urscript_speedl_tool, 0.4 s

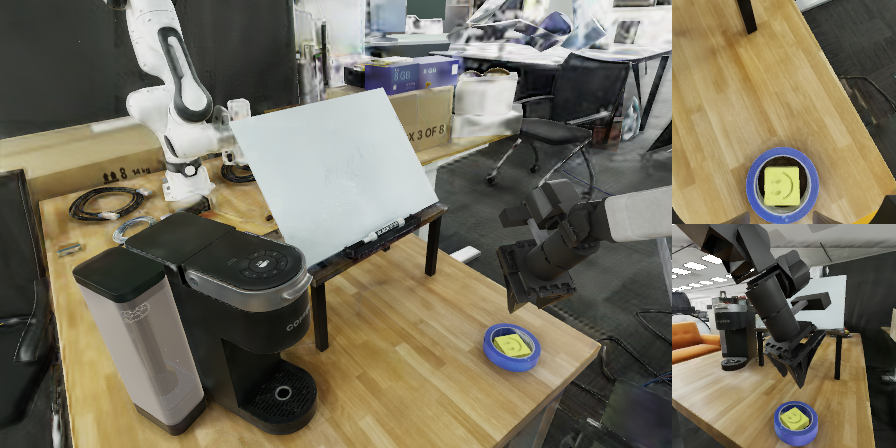R 327 505 542, -10 85 51, 98 0 18, 54. Camera 634, -2 51 86, 100 4 0

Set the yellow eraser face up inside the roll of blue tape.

speedl(in_tool([0.003, 0.001, 0.006, 0.00, 0.00, 0.00]), a=5)
rq_move(66)
